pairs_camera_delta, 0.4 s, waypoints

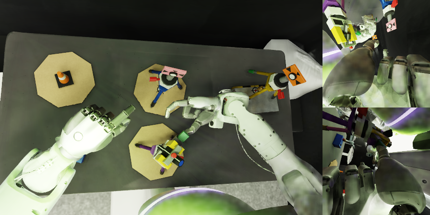R 52 55 692, -71 69 -15, 69 65 -30, 67, tips -59 -51 202, -57 -130 201, -29 -73 101, -9 -77 96, 11 -85 87. L -85 19 552, 58 -42 70, 29 -69 -66, 29, tips -45 77 195, -45 114 195, -23 80 98, -2 81 92, 15 86 84. Camera 857, 19 -16 -97

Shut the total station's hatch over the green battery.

R: position x=-7 y=+9 z=-18 rotation rx=+0.0 ry=+0.0 rz=+0.0 grip=+3 thumb thumb_x=+0 thumb_y=+0 thumb_z=+0 index index_x=+0 index_y=+0 index_z=+0 | L: position x=+0 y=+0 z=+0 rotation rx=-0.1 ry=+0.1 rz=+0.0 grip=+3 thumb thumb_x=+0 thumb_y=+0 thumb_z=+0 index index_x=+0 index_y=-1 index_z=+0 ring ring_x=+0 ring_y=+0 ring_z=+0
